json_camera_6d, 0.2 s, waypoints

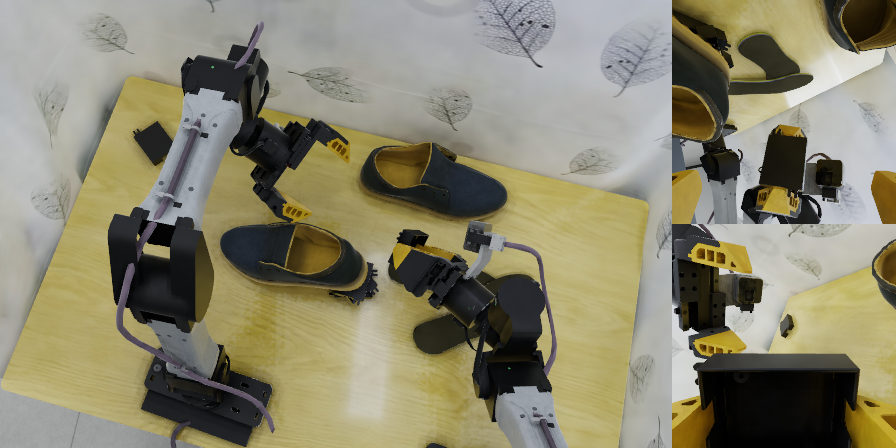R 108 39 892, -69 -62 38, 47 2 88, 64. L -20 -59 903, 72 45 53, 59 -80 -11, 87. Camera 1051, 0 -29 -96
{"right": {"position": [0.108, 0.039, 0.892], "rotation": [0.554, -0.787, -0.273, 0.469, 0.024, 0.883], "gripper": 0.064}, "left": {"position": [-0.020, -0.059, 0.903], "rotation": [-0.372, -0.394, 0.840, 0.590, -0.800, -0.114], "gripper": 0.087}}

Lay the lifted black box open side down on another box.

{"right": {"position": [0.108, 0.031, 0.885], "rotation": [0.592, -0.778, -0.209, 0.356, 0.019, 0.934], "gripper": 0.023}, "left": {"position": [0.013, -0.043, 0.878], "rotation": [-0.287, -0.315, 0.905, 0.531, -0.838, -0.124], "gripper": 0.088}}
